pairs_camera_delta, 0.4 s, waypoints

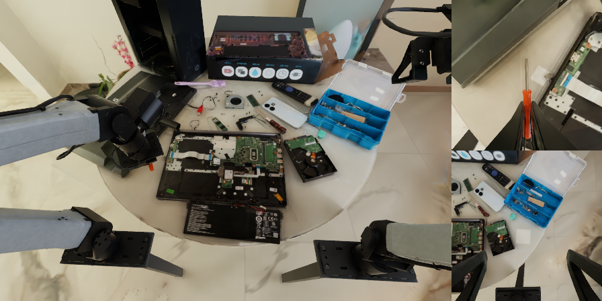R 376 -138 386, 5 10 99, 100 3 -5, 98. L -220 27 586, -8 34 94, 91 -36 21, 9. Camera 556, -3 -57 -82

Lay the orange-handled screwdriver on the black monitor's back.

L: position x=-4 y=-7 z=-22 rotation rx=-1.1 ry=-0.5 rz=+0.4 grip=-9
